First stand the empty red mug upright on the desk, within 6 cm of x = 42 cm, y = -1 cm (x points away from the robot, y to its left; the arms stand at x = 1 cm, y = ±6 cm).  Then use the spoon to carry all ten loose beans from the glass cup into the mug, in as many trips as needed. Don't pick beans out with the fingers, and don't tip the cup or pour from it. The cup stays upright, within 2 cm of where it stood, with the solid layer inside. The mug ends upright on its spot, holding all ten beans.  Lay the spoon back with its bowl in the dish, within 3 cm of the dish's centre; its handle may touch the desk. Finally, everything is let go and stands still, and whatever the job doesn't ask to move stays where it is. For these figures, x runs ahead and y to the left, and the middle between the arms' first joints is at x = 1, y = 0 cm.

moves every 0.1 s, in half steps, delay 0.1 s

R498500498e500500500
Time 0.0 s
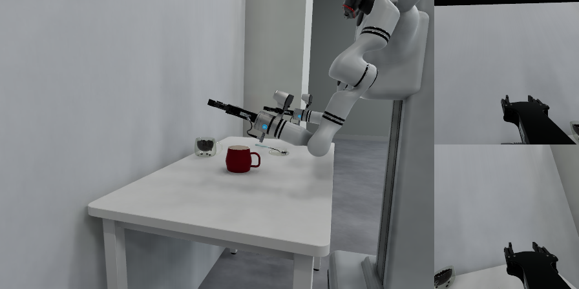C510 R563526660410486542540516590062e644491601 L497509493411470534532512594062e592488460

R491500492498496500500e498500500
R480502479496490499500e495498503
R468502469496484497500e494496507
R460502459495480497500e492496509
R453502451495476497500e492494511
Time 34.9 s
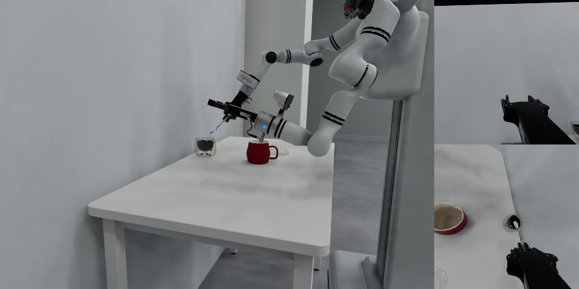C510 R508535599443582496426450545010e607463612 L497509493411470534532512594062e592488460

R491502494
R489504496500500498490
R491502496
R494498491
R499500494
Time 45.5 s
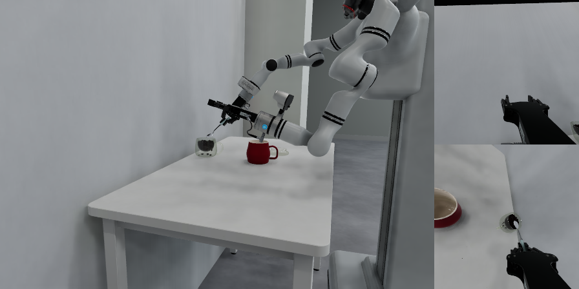C510 R505539602437578494426442534010e608462612 L497509493411470534532512594062e592488460

R481478492532480494490
R478478487532478494490
R483482484532478494490
R484482480533478499490
R486486481533478499490
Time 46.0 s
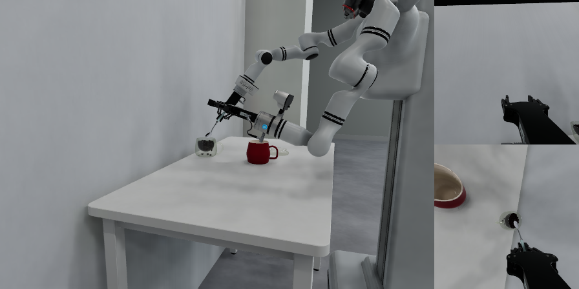C510 R501534600441581505420441505010e600456607 L497509493411470534532512594062e592488460

R490488480533478499490
R488488479533478501490
R490490478532478503490
R493492476532478503490
R497494477532476505490
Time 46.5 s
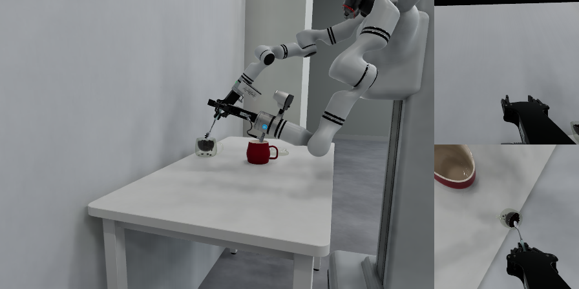C510 R498532595438576518423445469010e597455601 L497509493411470534532512594062e592488460

R499496477531476507490
R500500482531478509490
R501500484531478509490
R498502489529480508490
R496504499523484507490
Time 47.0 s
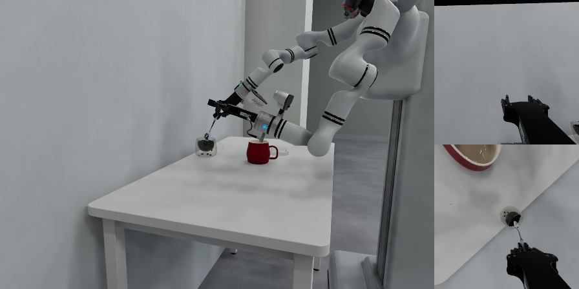C510 R497531591428565525436452440010e597457599 L497509493411470534532512594062e592488460

R494506511516490503490
R490506518510492502490
R488504526506496501490
R488506530
R488504528
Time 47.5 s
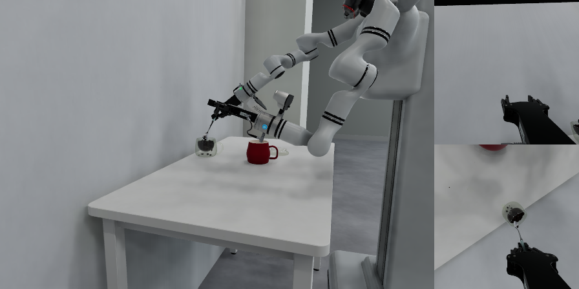C510 R495532596426562525441456433010e598458599 L497509493411470534532512594062e592488460

R492502521
R492502511
R488500508
R484502497
R482502486
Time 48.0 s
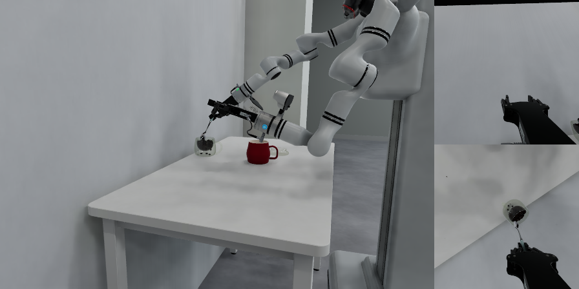C510 R492533599426562526440456433010e597458598 L497509493411470534532512594062e592488460

R485504483
R489506483
R497506483
R502504482
R507500477
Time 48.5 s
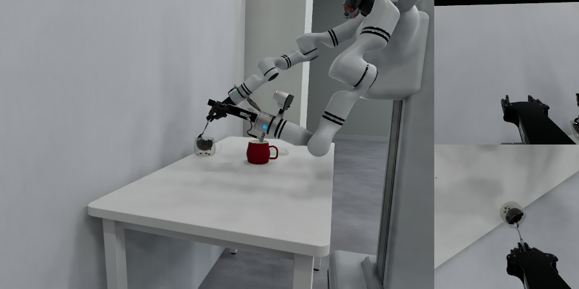C510 R490534595426562526440456433010e596459592 L497509493411470534532512594062e592488460

R508498473
R508500471
R508500473
R508500473
R507500475
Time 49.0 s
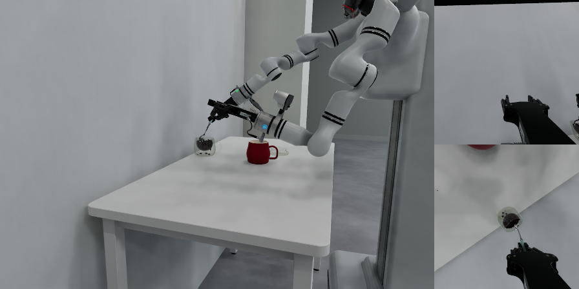C510 R492534589426562526440456433010e596460591 L497509493411470534532512594062e592488460

R505500485500500500490
R504500491496502499490
R501500504490506500490
R500500512482510498490
R501502523476514497490
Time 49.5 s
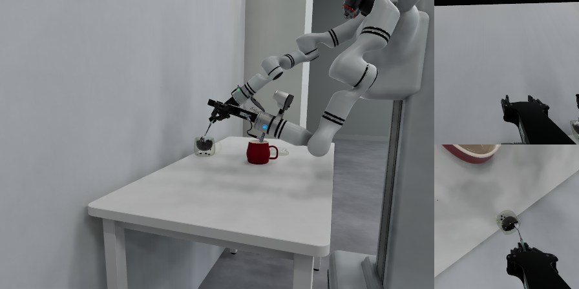C510 R493534587427564524437451439010e596459592 L497509493411470534532512594062e592488460

R502504529470516498490
R504508531468518497490
R506510532468520495490
R506512530468520495490
R506512528468518497490
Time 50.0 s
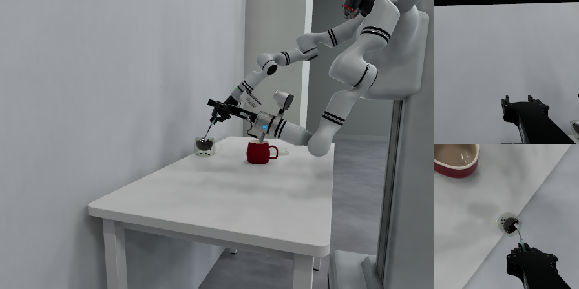C510 R494537593433572515428440466010e597458597 L497509493411470534532512594062e592488460

R507514524470518496490
R510516522470518496490
R506514511476514497490
R506516511484510499490
R504512501492506500490
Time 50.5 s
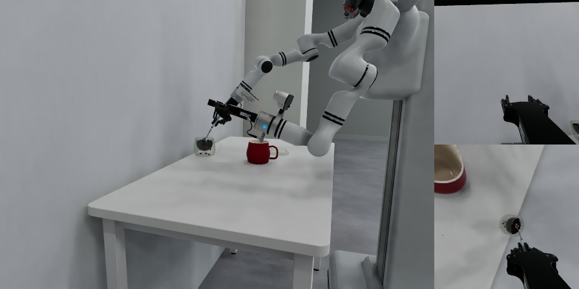C510 R496540597436576506423436490010e599459600 L497509493411470534532512594062e592488460

R503510495
R502506492
R502504490
R500502488
R501502484
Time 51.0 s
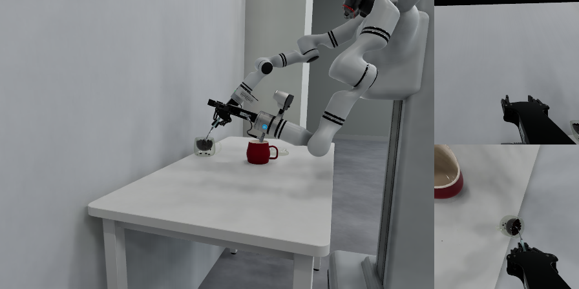C510 R496541596436576506424436492010e599460600 L497509493411470534532512594062e592488460

R503504486496500499490
R502506490
R504508499492504500490
R506508501489504502490
R507508506487506501490
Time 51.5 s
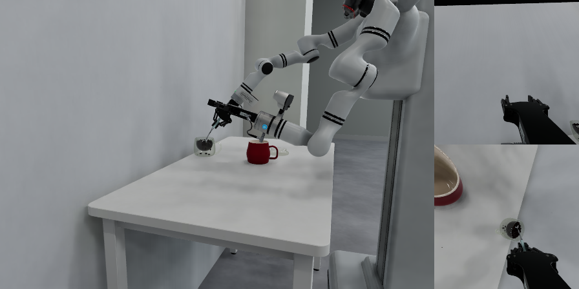C510 R496542594435576503424435497010e599461600 L497509493411470534532512594062e592488460

R506508509485506501490
R505508507485508501490
R506508509484512501490
R507506506486512499490
R507504508486514499490
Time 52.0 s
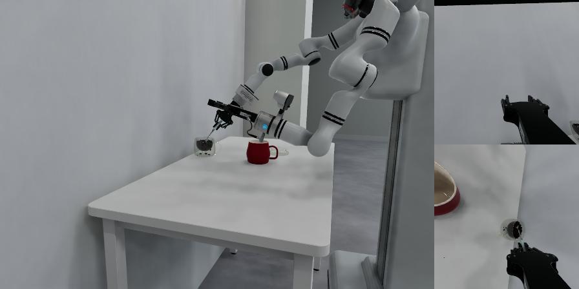C510 R498544595435576498425435512010e602463602 L497509493411470534532512594062e592488460

R505502503486514499490
R507502504484514497490
R509502504484514497490
R509500506484516497490
R511498506486516497490
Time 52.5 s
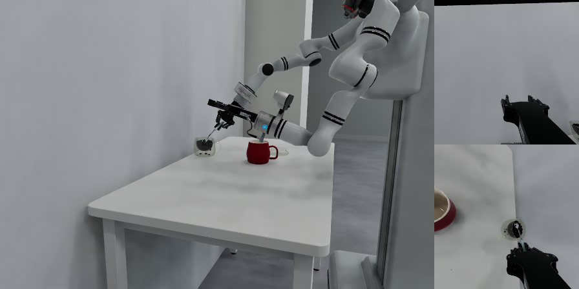C510 R500544595436577495426440532010e603463605 L497509493411470534532512594062e592488460

R509496506486516497490
R517492516490512498490
R520488523492510500490
R521490527496508501490
R519496524496508499490
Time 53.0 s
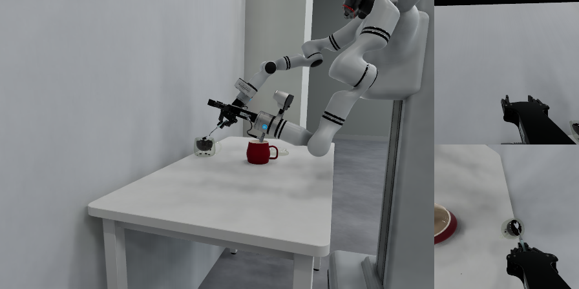C510 R503541598436576495431445546010e607464610 L497509493411470534532512594062e592488460

R511498515
R509498514
R510494512
R511496515
R511498515
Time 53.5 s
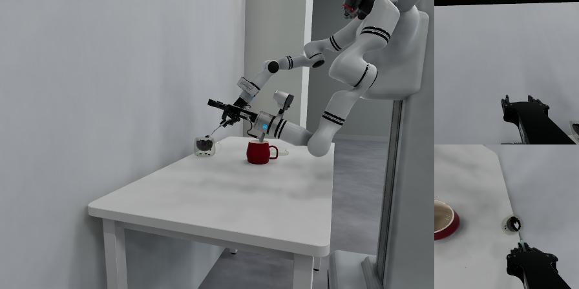C510 R506541600436577495431445547010e610464613 L497509493411470534532512594062e592488460

R510498512
R505498507
R501500504
hold
hold
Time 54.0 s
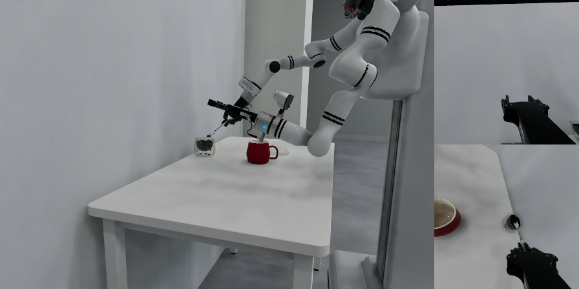C510 R507540602436577495431445548010e611464614 L497509493411470534532512594062e592488460

R495502497
R491504494
R483504484
R476506479
R471506473
R469508471
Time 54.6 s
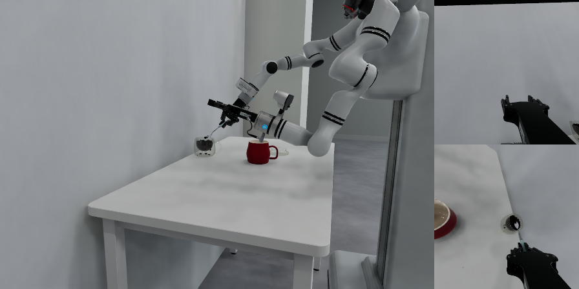C510 R504542600436577496431445547010e608464611 L497509493411470534532512594062e592488460

R475508472
R481506472
R490504480
R493500484
R500496498498498502490
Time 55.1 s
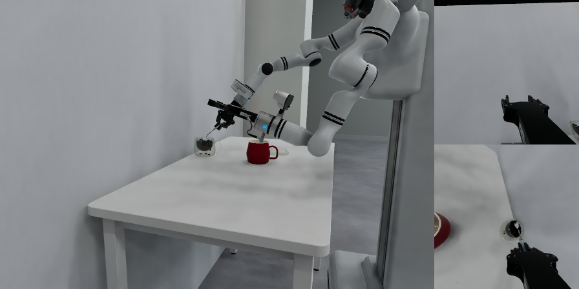C510 R499544596436577495431445547010e603464604 L497509493411470534532512594062e592488460

R503488505
R513484517493496503490
R520480521489492506490
R537486520487486503490
R550492513487478501490
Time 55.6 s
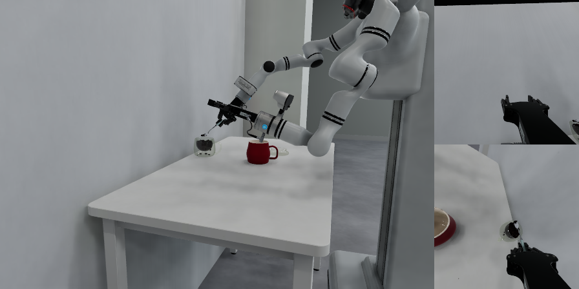C510 R503539597434573484429446544010e609465611 L497509493411470534532512594062e592488460

R559494500490472500490
R567498492494468499490
R567498483496464497490
R567496481496464497490
R562490476500466498490
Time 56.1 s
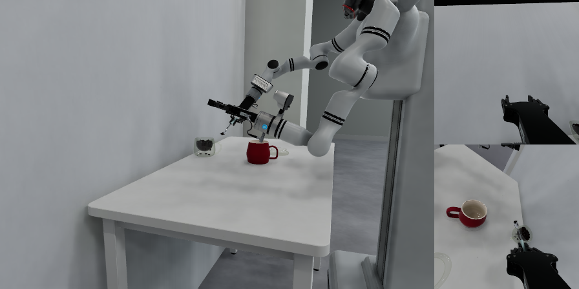C510 R519537593443572460418447521010e617466619 L497509493411470534532512594062e592488460

R561488472505466497490
R558482465513468499490
R559482463518470500490
R537490481512482500490
R534494483516488501490
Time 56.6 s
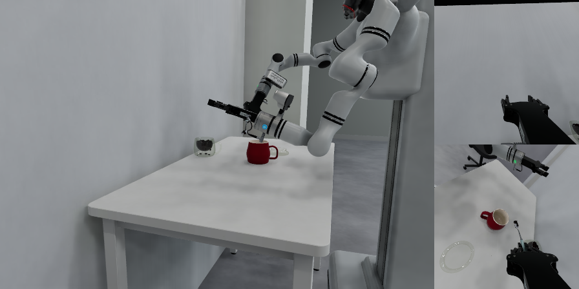C510 R533533584455577454415447494010e622463624 L497509493411470534532512594062e592488460

R546492467524486503490
R535492470518486504490
R527498479523494505490
R533500468533496507490
R525494456538492512490
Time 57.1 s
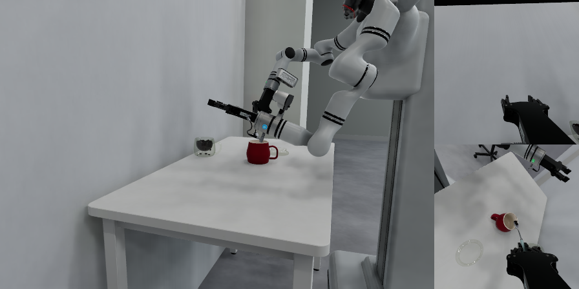C510 R543533575457584468417449477010e623461626 L497509493411470534532512594062e592488460

R511496468540496513490
R504498462541494511490
R500498459539494510490
R499498457539496510490
R503500458535496509490
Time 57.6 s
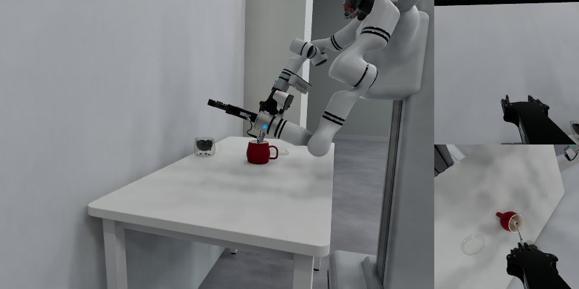C510 R545534569450586500421454459010e612463616 L497509493411470534532512594062e592488460

R501498465521494506490e466518440
R501502474520496504490
R501504484522500505490
R503502474520498504490
R502502480516498503490
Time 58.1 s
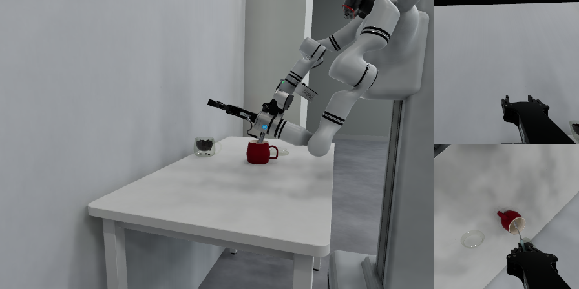C510 R545534563445582517424460449010e603466600 L497509493411470534532512594062e592488460

R502502480518498504490
R501504484521500506490
R502502482517498506490
R502500488512498502490
R500498498512498502490
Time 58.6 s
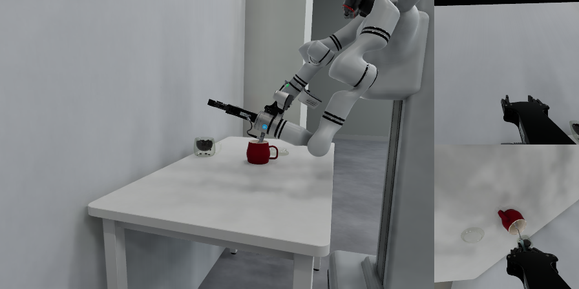C510 R546535560443577528425465443010e600467589 L497509493411470534532512594062e592488460

R500498500508498502490e489486485
Re491486494
R496498501
R498500502
hold
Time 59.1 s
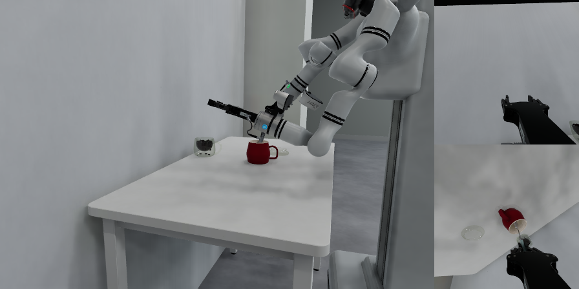C510 R546534560442576530426466442010e598466587 L497509493411470534532512594062e592488460

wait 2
R508490500501500504490
R515482499505498507490
R510468500508494512490
R504454503509492516490
R478452516509492516490e485472511
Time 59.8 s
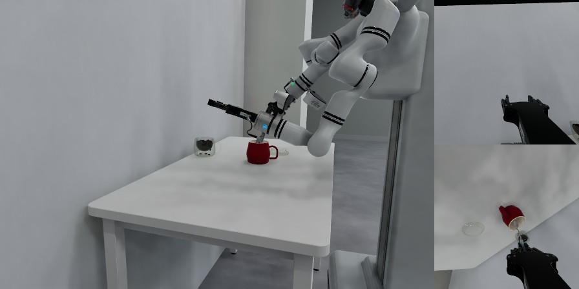C510 R548528561435569532431463438010e598464587 L497509493411470534532512594062e592488460

R453454531507494516490e483462525
R435466537506496511490
R433484535
R435490537
R456492526
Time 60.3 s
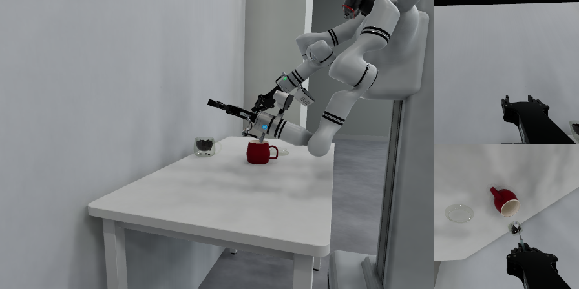C510 R534522569429563532436461434010e596458592 L497509493411470534532512594062e592488460

R456496526
R443504527
R435500537
R458500524
R456500524
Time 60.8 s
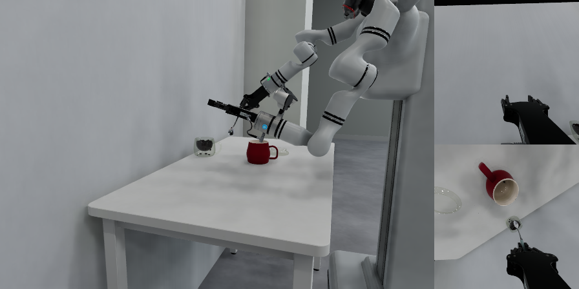C510 R521522576429563532436461434010e595455596 L497509493411470534532512594062e592488460

R443504527
R435500536
R459500520
R459502518
R446508525498500498490
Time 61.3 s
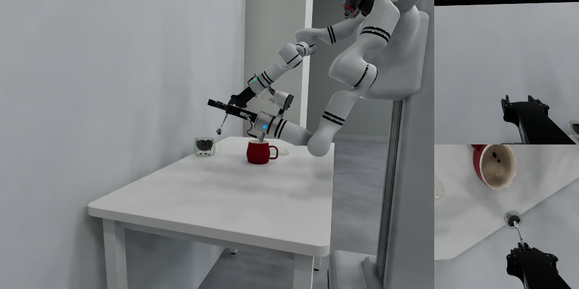C510 R509524583429563532436461434010e595454596 L497509493411470534532512594062e592488460

R443508529
R450518522e502516482
R454528523e503524478
R476536526498500502490
R494534521
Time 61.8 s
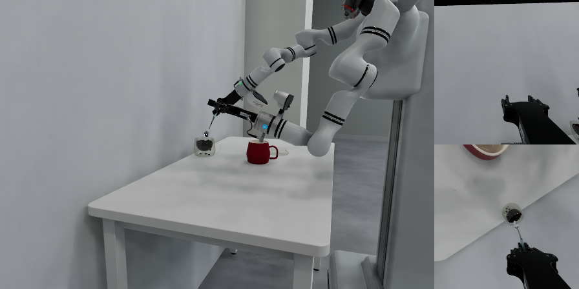C510 R496528591429563532435461435010e595456593 L497509493411470534532512594062e592488460

R504526519
R507516524
R502508519
R499504516
R496504509
